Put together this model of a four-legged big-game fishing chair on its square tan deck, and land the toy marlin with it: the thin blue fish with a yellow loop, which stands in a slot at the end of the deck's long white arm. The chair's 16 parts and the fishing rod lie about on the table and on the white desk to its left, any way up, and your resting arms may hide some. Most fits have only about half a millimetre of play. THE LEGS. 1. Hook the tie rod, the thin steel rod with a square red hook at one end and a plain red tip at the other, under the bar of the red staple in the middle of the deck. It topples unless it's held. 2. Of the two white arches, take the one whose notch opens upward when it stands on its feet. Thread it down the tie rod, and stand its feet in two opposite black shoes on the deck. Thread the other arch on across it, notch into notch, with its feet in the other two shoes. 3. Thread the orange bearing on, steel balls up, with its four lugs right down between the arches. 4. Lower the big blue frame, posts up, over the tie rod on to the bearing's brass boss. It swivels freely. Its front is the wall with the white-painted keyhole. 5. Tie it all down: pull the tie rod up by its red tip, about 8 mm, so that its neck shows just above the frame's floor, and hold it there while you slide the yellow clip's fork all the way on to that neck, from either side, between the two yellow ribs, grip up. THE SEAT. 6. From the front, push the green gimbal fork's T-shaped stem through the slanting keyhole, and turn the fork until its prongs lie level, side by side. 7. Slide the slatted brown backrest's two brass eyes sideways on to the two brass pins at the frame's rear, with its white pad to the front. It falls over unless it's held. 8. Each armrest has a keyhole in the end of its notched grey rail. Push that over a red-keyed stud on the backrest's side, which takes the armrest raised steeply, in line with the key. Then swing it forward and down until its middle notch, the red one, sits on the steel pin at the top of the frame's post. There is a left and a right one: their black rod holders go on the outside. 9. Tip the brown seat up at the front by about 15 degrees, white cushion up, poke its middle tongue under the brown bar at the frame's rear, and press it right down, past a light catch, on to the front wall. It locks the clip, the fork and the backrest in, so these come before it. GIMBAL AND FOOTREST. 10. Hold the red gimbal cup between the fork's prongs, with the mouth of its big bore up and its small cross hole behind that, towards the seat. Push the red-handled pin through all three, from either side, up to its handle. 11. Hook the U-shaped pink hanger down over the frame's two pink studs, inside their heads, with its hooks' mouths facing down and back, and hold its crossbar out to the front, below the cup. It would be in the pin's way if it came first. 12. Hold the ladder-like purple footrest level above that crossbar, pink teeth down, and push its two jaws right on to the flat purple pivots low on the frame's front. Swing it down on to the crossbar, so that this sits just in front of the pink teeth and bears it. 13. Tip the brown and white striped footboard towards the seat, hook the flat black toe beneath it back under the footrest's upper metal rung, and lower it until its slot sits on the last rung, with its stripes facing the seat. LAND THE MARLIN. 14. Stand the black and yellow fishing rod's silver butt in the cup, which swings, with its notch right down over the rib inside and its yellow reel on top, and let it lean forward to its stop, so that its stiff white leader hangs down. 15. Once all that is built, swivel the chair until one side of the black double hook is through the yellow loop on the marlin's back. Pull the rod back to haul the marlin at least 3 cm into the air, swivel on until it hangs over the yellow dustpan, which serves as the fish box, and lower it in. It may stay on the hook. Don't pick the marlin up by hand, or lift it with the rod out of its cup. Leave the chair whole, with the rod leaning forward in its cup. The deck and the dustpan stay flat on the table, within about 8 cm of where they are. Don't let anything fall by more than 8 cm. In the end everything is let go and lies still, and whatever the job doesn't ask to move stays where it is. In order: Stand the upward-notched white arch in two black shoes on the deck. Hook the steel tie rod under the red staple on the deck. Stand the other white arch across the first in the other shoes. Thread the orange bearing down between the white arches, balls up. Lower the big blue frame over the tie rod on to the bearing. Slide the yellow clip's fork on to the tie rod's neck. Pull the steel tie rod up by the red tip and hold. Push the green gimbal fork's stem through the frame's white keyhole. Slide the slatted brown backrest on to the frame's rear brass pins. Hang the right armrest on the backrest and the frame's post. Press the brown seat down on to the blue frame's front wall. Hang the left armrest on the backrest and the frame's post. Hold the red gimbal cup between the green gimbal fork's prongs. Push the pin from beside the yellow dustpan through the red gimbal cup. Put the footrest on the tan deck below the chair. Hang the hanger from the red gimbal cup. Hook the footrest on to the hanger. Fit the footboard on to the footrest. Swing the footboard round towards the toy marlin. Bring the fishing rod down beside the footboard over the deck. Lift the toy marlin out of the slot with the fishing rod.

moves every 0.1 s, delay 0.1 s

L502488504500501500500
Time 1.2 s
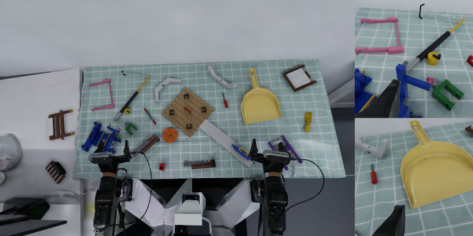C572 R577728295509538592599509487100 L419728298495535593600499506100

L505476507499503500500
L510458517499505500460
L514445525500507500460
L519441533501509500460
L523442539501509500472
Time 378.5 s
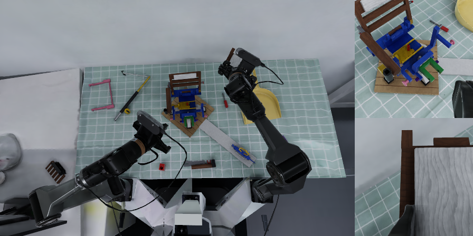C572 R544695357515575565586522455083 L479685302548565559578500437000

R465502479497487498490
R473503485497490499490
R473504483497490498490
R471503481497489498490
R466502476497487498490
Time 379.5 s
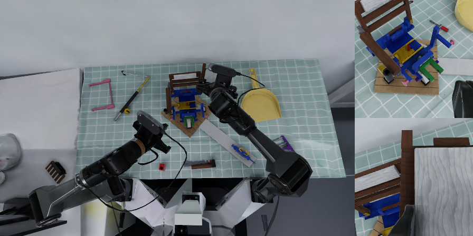C572 R522693342498578563597518481083 L479685302548565559578500437000

R477506480497490497490
R474507477497488497490
R469507472496486496490
R476506480497490497490
R475511482496491496490
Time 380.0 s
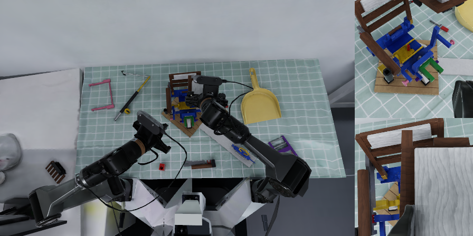C572 R510694331490581558599513499083 L479685302548565559578500437000

R471516483495490495490
R467522482493489493490
R471532492493492492490
R479537503493497493490
R486537509494500494490
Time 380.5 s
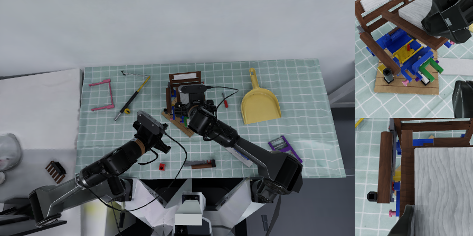C572 R500700325490586551599506509083 L479685302548565559578500437000

R489532510495501495490
R493523509497501496490
R495520508
R497519507
R498519507
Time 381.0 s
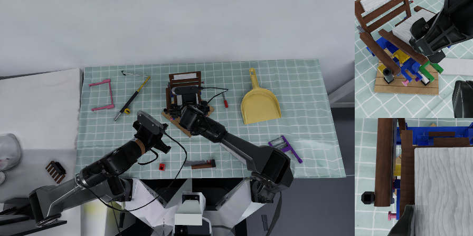C572 R498707327494588547600502508083 L479685302548565559578500437000

R498521507
R499521507
R499521507
R499520507
R499519507
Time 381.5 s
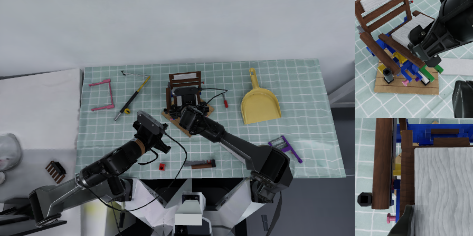C572 R497711327494588547600503509083 L479685302548565559578500437000

R499515507
R500513506
R500511506
R500511506
R500511506
R500511506
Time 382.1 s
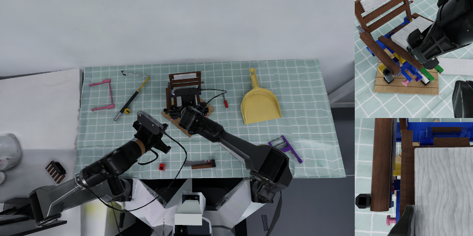C572 R497713328494588547600503508083 L479685302548565559578500437000

R501509504
R501505502
R500502501
hold
hold
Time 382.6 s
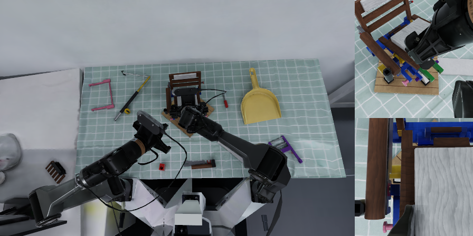C572 R497715329495588547600502508083 L479685302548565559578500437000

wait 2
R500503501500501500490
R500507501
R499510501
R500512501
R500512501501501499490
R500512501
R499509503
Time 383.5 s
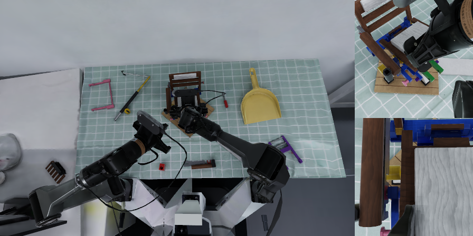C572 R498720330496588548600501506083 L479685302548565559578500437000

R498507503
R499505504
R500505504
R500506505
R499507505501499500490
